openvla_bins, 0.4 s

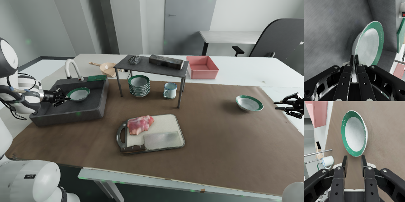R 697 25 721, -46 1 89, 37 91 18, 29. L -583 -15 908, 40 10 91, 35 -94 -5, 6. Camera 623, -2 -76 -65

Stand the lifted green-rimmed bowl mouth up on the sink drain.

125 133 139 128 128 128 86 128 128 128 128 128 128 0
